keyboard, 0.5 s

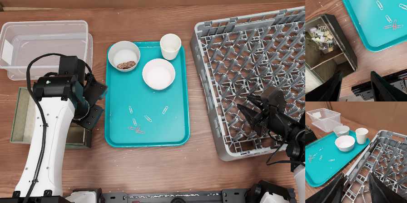R 260 702 219, -62 40 67, 74 2 67, 39. L -197 731 180, 0 100 -1, 91 0 -42, 45. Camera 906, -1 95 30, 100 1 0

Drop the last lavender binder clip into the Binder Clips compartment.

L> w1
